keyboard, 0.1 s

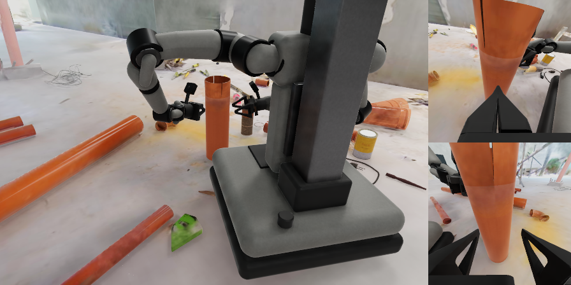R 97 499 1203, -99 13 -8, -8 3 100, 82. L -49 467 1103, 60 30 74, 79 -9 -61, 0. Camera 739, 0 49 87, 100 1 0

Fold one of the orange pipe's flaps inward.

R> a3 z8 L> d1 r6 s4 k1 e1 j2
